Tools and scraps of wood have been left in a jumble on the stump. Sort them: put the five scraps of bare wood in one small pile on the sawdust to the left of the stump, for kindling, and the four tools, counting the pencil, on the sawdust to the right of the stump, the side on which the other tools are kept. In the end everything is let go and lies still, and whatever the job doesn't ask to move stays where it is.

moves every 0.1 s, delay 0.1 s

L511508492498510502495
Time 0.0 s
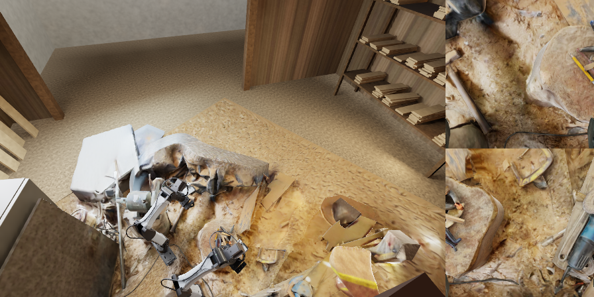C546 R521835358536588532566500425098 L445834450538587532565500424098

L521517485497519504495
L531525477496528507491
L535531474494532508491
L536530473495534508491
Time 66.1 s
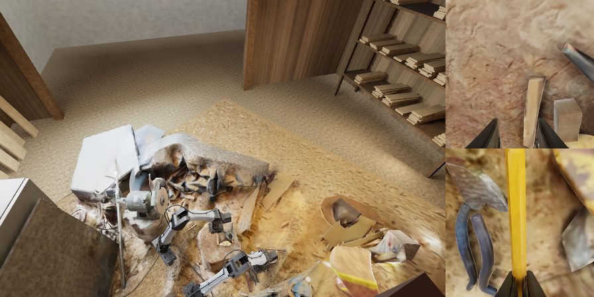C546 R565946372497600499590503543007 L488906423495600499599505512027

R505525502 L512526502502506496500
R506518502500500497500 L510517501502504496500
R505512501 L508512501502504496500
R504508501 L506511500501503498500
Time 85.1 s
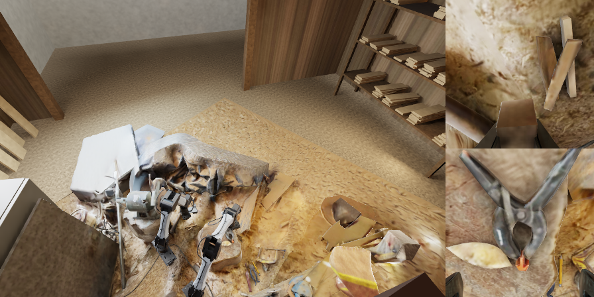C546 R514892423500600500592500538079 L425941471500600500546500411019

hold
R500514501 L502514499
R500529501499500500500 L504528497500499501500
R499543499 L504543496
R499550498 L502552493
R499546500 L503545497
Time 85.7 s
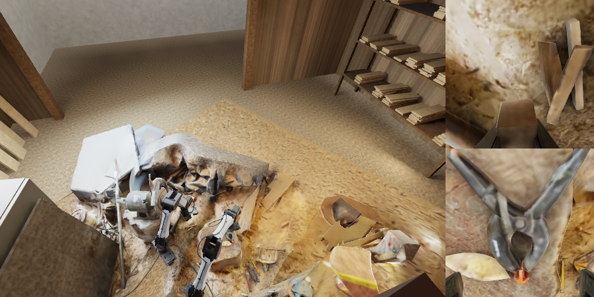C546 R514901422499600499592501538079 L425951470499600499546499411019

R500540502 L503536502
R501529503 L504524505503499500500
R501522501 L503518504
R499518499 L501512500
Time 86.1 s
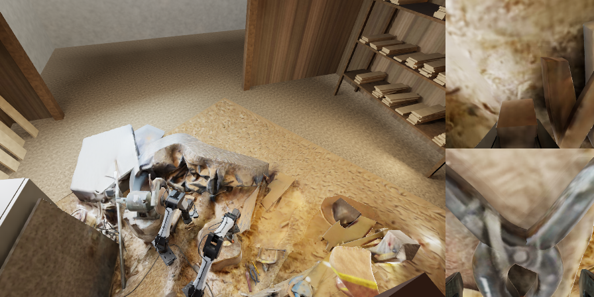C546 R514910423500600500592500538079 L426960471500600500546500411019

R498518497 L500509497
R497516496 L499507495
R497513495 L499507494
R497510494498500501495 L499506494499499502514
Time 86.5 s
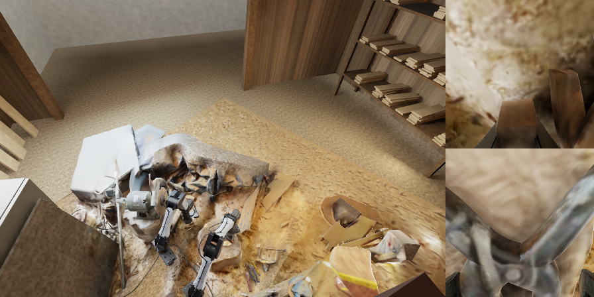C546 R515913424501600501592499538079 L427961471500600501546501411019

R496509494498500501495 L498503496499499502512
R496508494497500501491 L498501498500499501508
R496507494497500501491 L498501498
R496507494497500501491 L498501498
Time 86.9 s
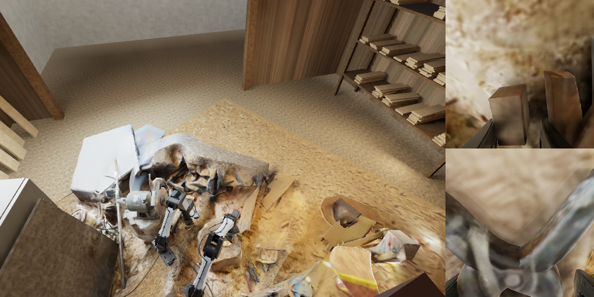C546 R515913424501600501592499538068 L427962471500600501546501411031

R496507494497500501491 L497501497
R497507494497500501491 L497501497
R497507494498500501491 L497501497
R497506494498500501491 L497501497
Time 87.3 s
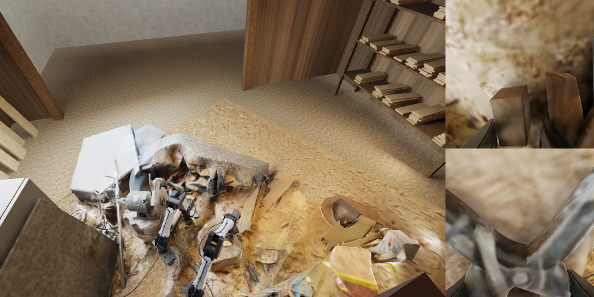C546 R515913424501600501592498538060 L427962471500600501546501411031

R496506494498500501495 L497501497
R496507495498500501495 L497501497
R496494494498500501495 L497488497
R496481494498500501506 L497476497
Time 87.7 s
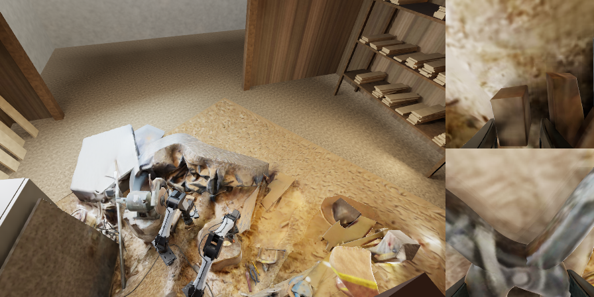C546 R515913424501600501592498538060 L427962471500600501547501412031

R496457494 L498453497
R496434495 L500432501
R498421482499508501500 L501417504501501500500
R497420464499516501500 L500413500
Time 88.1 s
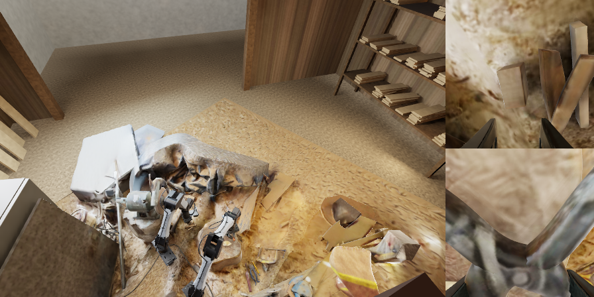C546 R516901425501600502593498537060 L427946472501600503547503412031

R495441440497525502500 L496415492496503502527
R497460429498532502500 L495416489495503502527
R497481425498536502500 L496414489495504502514
R499491431500537501500 L496413488496505502500
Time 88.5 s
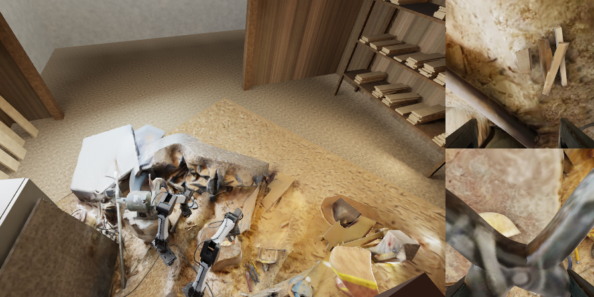C546 R515888408500600499599500515060 L427923473501600504547503412057

R502493439502537499500 L502414482495506502500
R504492443504537497500 L508416476495507502500
R504492444504538496500 L523426463495509503500
R504494443504538497500 L534435453495510503500
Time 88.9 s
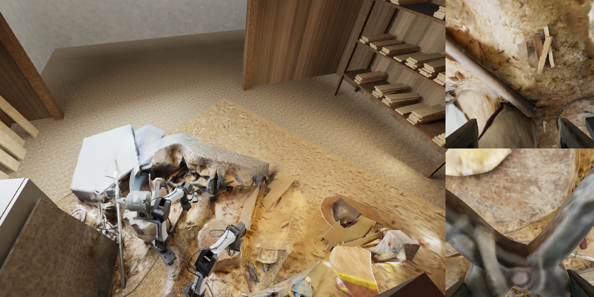C546 R516887383498600497596501472060 L432895472501600505541504409058

R503501445503537497500 L544454444495509502500
R503508447503537497500 L548467442496508502500
R501524453502536497500 L550480442497506501500
R502536458502536497500 L553485446499505500500
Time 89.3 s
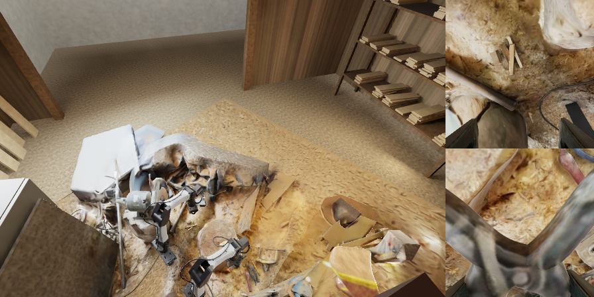C546 R516891364498600497578500438060 L450885454499600501526501404058

R503554471503533496500 L556488449500503499500
R506566482503531495500 L558490452500503499500
R508567496504525494500 L559494453500503500500
R511566504504521493500 L558497452499503500500
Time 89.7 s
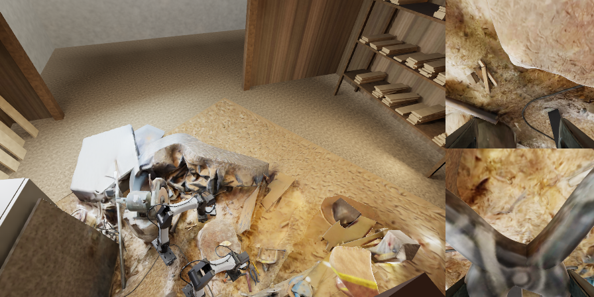C546 R514907354495600496557500418060 L468883440500600502517502402058

R512554508504516493500 L558497452500503500500
R512543508504513493500 L558496452500503500500
R512524507504509493500 L557496454500504500500
R508511505503505494500 L554496455499504501500
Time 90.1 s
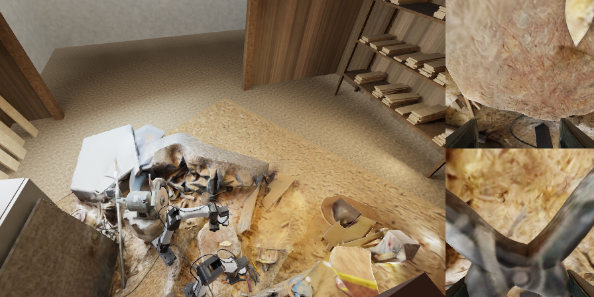C546 R516926355498600498543499410060 L492883421502600502508502400058

R504503503502503496500 L543504462499503502500
L533512468499502502500
R497502499 L515521480499501503500
R496502498 L506524489
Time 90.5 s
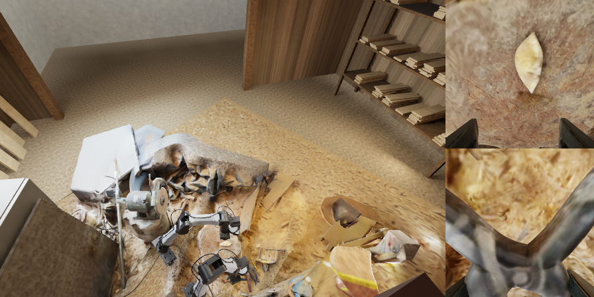C546 R518926357501600500541500409060 L506888410501600501502501400058

R495502498 L503515496
R495502497 L502508499
R495502497 L503503500
R495502497 L502502499
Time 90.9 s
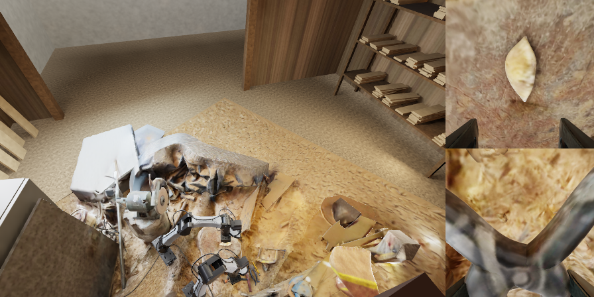C546 R518926357501600500541500409060 L506891409500600501503501400058

R495502498 L500502499
R494502498 L500502499
R494502497 L500502499
R495502497 L500502499
R495502497 L500502499
R495502497 L500502499
R495502497 L500502499
R494502497 L500502499
R494502498 L500502499
R494517496500502502500 L503517499
R493532494499505503500 L506533498499502502500
R492547494499505503500 L505548498
